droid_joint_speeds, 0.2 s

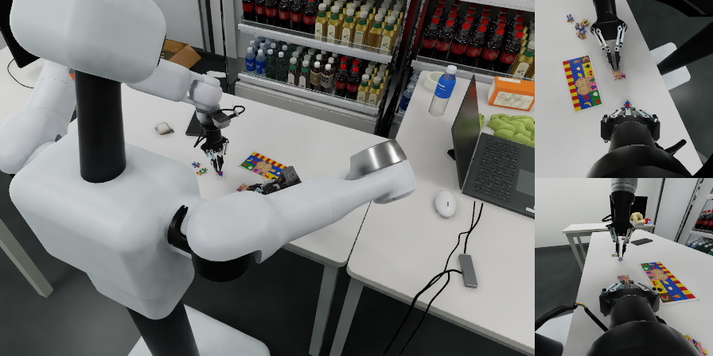R joints 26 54 -114 88 77 24 -13, 471 5 9, 21 84 -49, 97 -24 0, 10. L joints -38 -61 98 -83 -32 19 58, 485 134 27, -8 -7 -99, -92 38 5, 14. Camera -308 -466 978, 62 32 -71, 46 -89 0

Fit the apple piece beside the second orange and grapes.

[0.00, 0.00, 0.00, 0.00, 0.00, 0.00, 0.00, 0.89, 0.06, 0.10, -0.17, -0.22, -0.30, 0.84, -0.30, 0.87]
